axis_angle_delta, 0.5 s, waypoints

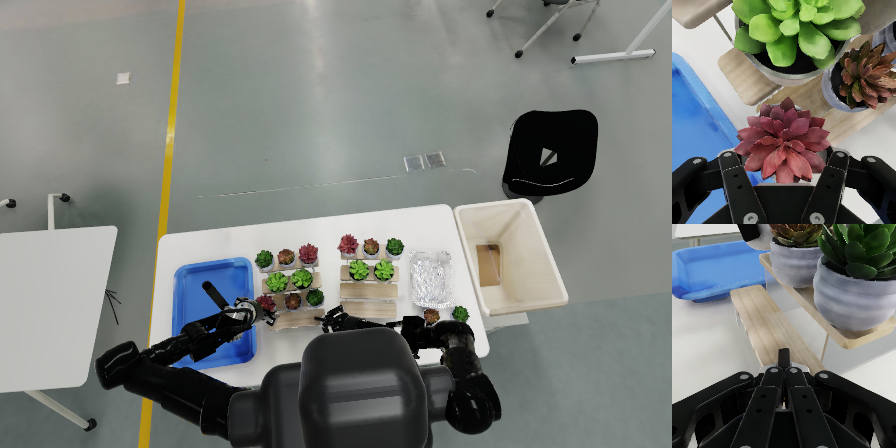R 256 74 68, 32 85 -42, 94 -35 0, 0. L 286 243 135, 28 -17 -94, -51 -86 1, 66. Camera 24 4 1356, 41 0 -91, -4 -100 -1

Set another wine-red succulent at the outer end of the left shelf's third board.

right position: 0.0 0.0 0.0; rotation: 0.20 -0.65 0.73 0.1
left position: 0.2 -0.2 -0.1; rotation: -0.43 -0.67 0.60 0.2; gripper: 5.1
